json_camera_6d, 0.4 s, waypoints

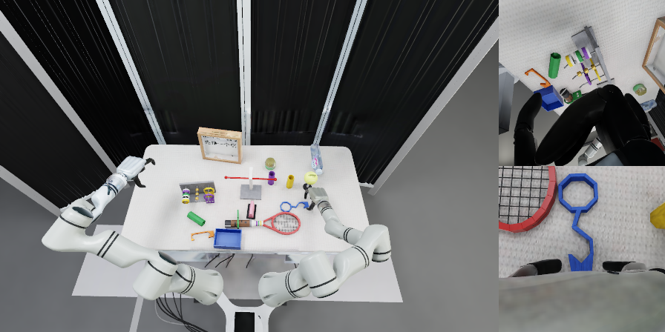R 291 187 1362, -52 51 68, -7 -82 56, 50, tips -19 90 118, -33 132 136, -29 87 77, -41 86 60, -60 81 54. L -430 39 1151, 52 43 74, 29 -90 32, 94, tips 24 72 132, 41 153 140, 36 84 80, 49 85 63, 64 81 53. Camera 1255, -1 -56 -83
{"right": {"position": [0.291, 0.187, 1.362], "rotation": [-0.851, -0.245, -0.464, -0.069, -0.824, 0.562], "gripper": 0.050, "thumb": [-0.019, 0.090, 0.118], "index": [-0.033, 0.132, 0.136], "middle": [-0.029, 0.087, 0.077], "ring": [-0.041, 0.086, 0.060], "little": [-0.060, 0.081, 0.054]}, "left": {"position": [-0.430, 0.039, 1.151], "rotation": [-0.806, -0.049, 0.590, 0.289, -0.903, 0.319], "gripper": 0.094, "thumb": [0.024, 0.072, 0.132], "index": [0.041, 0.153, 0.140], "middle": [0.036, 0.084, 0.080], "ring": [0.049, 0.085, 0.063], "little": [0.064, 0.081, 0.053]}}

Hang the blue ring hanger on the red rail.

{"right": {"position": [0.289, 0.194, 1.372], "rotation": [-0.852, -0.245, -0.462, -0.068, -0.824, 0.563], "gripper": 0.049, "thumb": [-0.019, 0.090, 0.118], "index": [-0.033, 0.132, 0.136], "middle": [-0.029, 0.087, 0.077], "ring": [-0.041, 0.086, 0.060], "little": [-0.060, 0.081, 0.054]}, "left": {"position": [-0.430, 0.039, 1.151], "rotation": [-0.806, -0.049, 0.590, 0.288, -0.903, 0.319], "gripper": 0.092, "thumb": [0.024, 0.071, 0.132], "index": [0.041, 0.154, 0.140], "middle": [0.036, 0.084, 0.080], "ring": [0.049, 0.085, 0.063], "little": [0.064, 0.081, 0.053]}}
